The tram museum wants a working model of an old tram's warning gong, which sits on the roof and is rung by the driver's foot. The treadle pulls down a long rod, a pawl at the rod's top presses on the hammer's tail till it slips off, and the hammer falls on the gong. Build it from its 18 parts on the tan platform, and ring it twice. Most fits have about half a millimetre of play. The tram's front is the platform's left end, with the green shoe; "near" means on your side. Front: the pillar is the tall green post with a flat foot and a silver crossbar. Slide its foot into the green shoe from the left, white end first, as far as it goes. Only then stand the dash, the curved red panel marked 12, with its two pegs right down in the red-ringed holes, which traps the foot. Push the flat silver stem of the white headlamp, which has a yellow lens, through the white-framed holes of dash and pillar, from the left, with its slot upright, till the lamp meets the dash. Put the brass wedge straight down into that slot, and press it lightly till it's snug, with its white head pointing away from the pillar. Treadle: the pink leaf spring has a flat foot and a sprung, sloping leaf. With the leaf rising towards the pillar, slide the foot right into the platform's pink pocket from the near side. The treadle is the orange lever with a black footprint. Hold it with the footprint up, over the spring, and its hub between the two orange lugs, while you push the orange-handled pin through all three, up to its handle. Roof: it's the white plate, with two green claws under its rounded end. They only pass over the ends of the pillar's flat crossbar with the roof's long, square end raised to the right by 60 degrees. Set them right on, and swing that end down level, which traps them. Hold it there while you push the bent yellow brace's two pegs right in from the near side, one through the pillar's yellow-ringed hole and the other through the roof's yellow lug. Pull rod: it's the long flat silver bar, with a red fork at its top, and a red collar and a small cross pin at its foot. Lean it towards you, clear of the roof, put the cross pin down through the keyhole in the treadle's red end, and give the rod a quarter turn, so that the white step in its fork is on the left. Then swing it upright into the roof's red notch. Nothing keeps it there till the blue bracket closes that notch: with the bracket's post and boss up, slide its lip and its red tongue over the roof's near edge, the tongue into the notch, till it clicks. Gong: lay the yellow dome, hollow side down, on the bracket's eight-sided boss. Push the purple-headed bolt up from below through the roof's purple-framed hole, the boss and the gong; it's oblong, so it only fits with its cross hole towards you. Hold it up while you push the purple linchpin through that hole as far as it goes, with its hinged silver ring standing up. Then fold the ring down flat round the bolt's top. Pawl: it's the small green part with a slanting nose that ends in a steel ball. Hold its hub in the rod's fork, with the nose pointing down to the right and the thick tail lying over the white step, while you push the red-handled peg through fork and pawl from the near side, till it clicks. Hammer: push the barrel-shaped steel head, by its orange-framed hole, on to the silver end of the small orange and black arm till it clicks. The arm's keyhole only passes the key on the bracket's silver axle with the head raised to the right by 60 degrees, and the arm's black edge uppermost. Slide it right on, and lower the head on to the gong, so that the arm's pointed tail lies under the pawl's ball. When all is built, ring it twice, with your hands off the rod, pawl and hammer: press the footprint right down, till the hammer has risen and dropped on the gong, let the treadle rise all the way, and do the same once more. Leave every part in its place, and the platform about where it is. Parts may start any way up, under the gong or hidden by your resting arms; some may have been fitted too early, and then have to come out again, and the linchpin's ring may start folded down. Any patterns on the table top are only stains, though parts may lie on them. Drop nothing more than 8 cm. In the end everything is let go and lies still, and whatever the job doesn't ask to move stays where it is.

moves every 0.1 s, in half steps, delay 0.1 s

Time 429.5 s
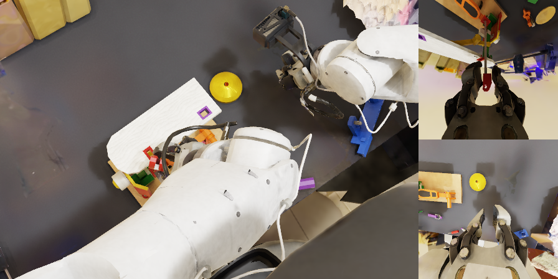C575 R536709340464587535572502569018e633633303 L481690288448582524470509405020e473586231

L500500493495536504490e461500486
L500502493495536504490
L499502494495538504490
L499502494495538504490
